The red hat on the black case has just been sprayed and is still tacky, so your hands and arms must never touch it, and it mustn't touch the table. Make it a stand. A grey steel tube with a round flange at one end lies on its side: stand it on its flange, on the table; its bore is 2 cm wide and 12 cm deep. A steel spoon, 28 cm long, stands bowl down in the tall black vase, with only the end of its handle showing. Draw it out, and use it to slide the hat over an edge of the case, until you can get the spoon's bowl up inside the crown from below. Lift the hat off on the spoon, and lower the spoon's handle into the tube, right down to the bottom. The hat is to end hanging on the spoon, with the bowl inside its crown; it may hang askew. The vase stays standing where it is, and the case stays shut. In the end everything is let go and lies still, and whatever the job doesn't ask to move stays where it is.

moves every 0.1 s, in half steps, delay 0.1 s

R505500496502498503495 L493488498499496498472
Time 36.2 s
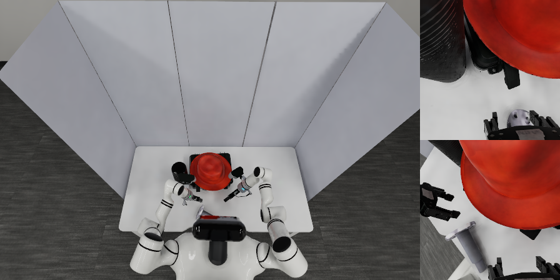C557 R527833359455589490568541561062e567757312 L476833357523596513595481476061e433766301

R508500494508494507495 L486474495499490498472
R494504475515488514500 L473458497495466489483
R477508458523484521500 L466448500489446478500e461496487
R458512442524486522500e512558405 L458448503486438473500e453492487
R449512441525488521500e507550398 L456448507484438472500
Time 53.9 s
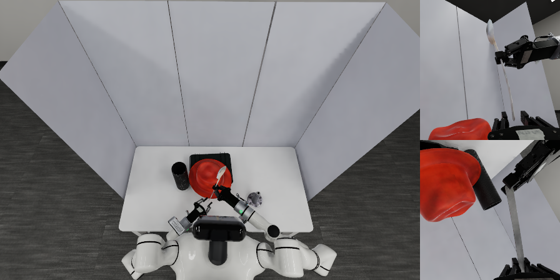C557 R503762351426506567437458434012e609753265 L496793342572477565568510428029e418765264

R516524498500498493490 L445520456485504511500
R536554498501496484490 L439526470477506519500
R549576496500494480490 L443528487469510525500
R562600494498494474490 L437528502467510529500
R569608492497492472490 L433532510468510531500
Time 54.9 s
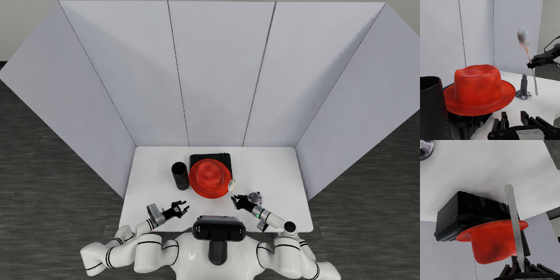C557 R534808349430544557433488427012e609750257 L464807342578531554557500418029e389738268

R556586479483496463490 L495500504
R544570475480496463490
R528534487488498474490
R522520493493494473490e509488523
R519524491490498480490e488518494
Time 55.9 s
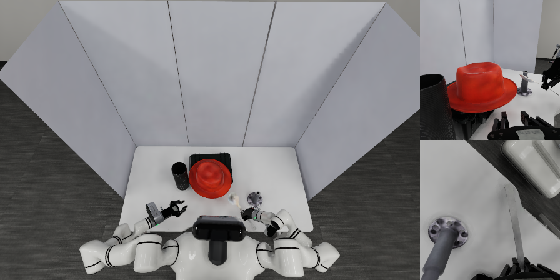C557 R545834334470591529423495436012e605755273 L464807343578531554557500418029e388737269

R449536468470522472490e385572574
R428528483476524480490e375560569
R409522494481526487490
R404512511489526495490
R404504521496524501490
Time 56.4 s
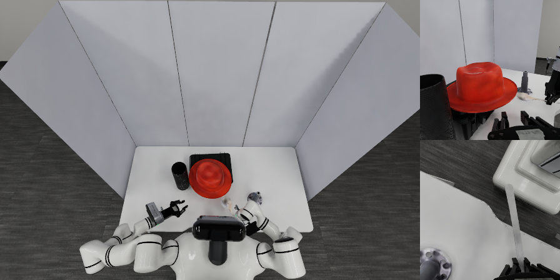C557 R529842332493599514408499460012e579767290 L464806343578531554557500418029e388737269

R422496529498518501490e436494552
R435490533501512502490e456484555
R452488540504506502490
R457488536504506502490
R468490524
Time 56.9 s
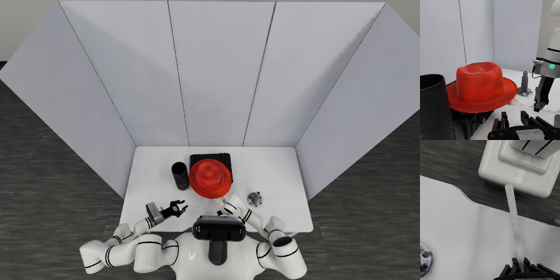C557 R517841341494599516404499471012e567766300 L464806343578531554557500418029e388737269

R475492513501502502490e496480535
R486498505e508484529
R500498507
hold
hold
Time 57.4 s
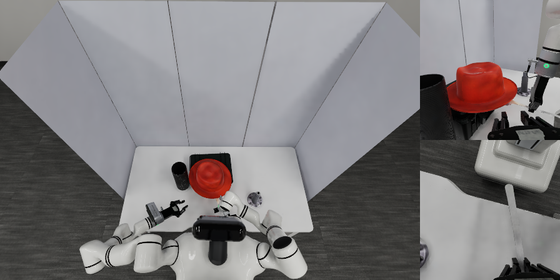C557 R514840343494598517404499472012e565763304 L464806343578531554557500418029e388737269

hold
R502494499
R500488500498500504490
R498472504498498507490
R501460504498498507490e530474535
R499448506495498504490e524464547
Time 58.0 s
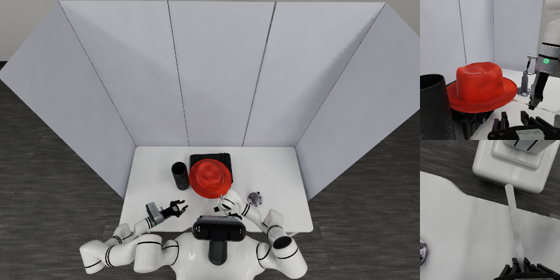C557 R513833343489598514404494471012e567760308 L464806343578531554557500418029e388737269

R502438513
R498436511497498500490
R496436508494498499490
R495436511e493456545
R493438515499498498490e493452545
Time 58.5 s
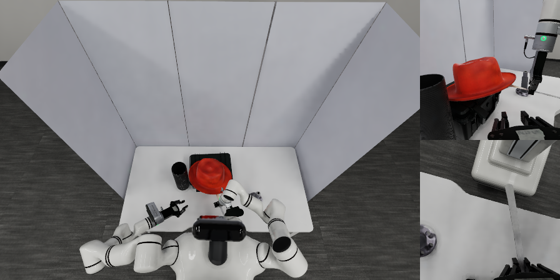C557 R512819345489599510404493471012e567753317 L464806343578531554557500418029e388737269

R496438525
R493438528
R492442530
R492444533
R490448537
